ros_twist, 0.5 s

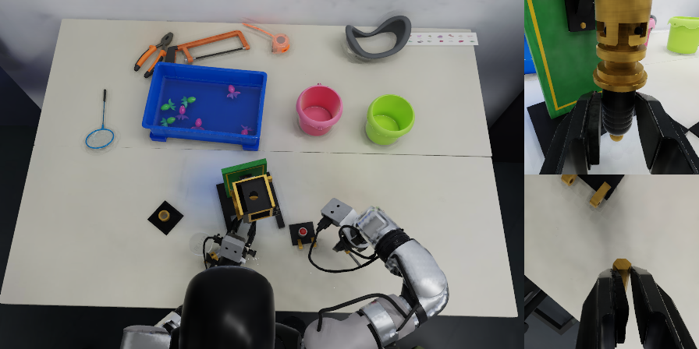R 231 -223 76, -4 19 -98, 74 -65 -16, 13. L 289 -4 72, 94 -34 -1, -34 -94 -1, 25. Camera 24 -32 1079, 35 0 -94, 2 -100 1

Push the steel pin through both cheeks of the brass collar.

right_twist: {linear: {x: 0.017, y: 0.013, z: 0.054}, angular: {x: 0.50, y: -0.03, z: -0.49}}
right_gripper: {position: 0.000}
left_twist: {linear: {x: 0.000, y: 0.000, z: 0.000}, angular: {x: -0.01, y: 0.01, z: 0.01}}
left_gripper: {position: 0.000}
